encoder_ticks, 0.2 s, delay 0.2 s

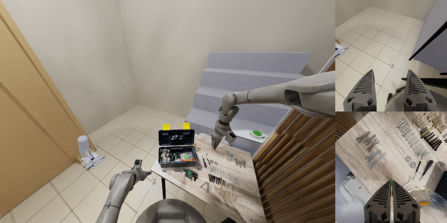R joints 51 -44 -131 -75 -74 61 -1, 511 -327 28, -1 0 -100, -42 91 0, 5. L joints 67 0 0 -102 0 55 -1, 438 224 -193, 50 -1 -87, -1 -100 1, 119. Base. Camera 46 23 653, 84 0 -54, 0 -100 0
2623,1552,559,1191,1210,2739,2033,5,2811,2047,2049,886,2050,2673,2039,119,0,0,2048

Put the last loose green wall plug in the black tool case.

2677,1536,566,1148,1260,2781,2080,0,2811,2047,2049,886,2050,2673,2039,120,0,0,2048
